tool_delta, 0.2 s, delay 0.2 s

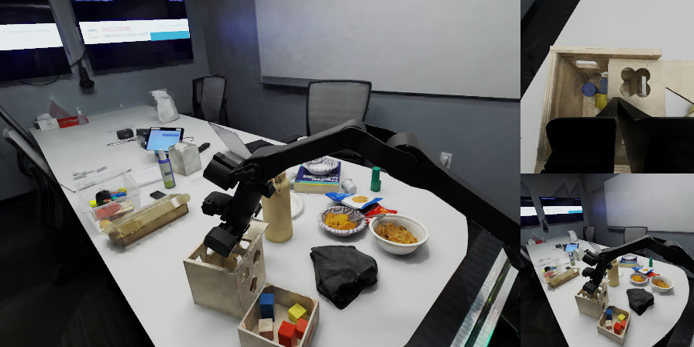R -123 431 555, -44 88 16, 37 1 93, 0. Camera 575, -4 42 91, 100 10 0

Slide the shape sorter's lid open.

R497524501500499499500
